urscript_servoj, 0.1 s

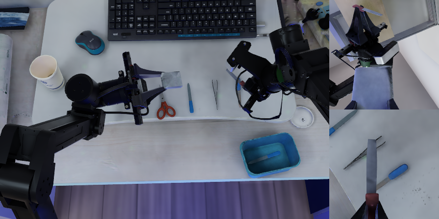R joints 14 99 84 -46 -18 -35, 401 -145 93, 30 39 -87, 80 -60 1, 11. L joints -12 111 55 74 69 -174, 388 52 158, 13 -99 11, 94 16 31, 29. Camera 2 1 864, 41 7 -91, -1 -100 -8
servoj([0.2507, 1.7350, 1.4600, -0.8109, -0.3088, -0.6122]) # right
rq_move(224) # right
servoj([-0.2026, 1.9350, 0.9599, 1.2832, 1.2077, -3.0443]) # left
rq_move(172) # left

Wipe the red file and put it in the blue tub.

servoj([0.2483, 1.7355, 1.4799, -0.7847, -0.4047, -0.7829]) # right
rq_move(255) # right
rq_move(255) # left
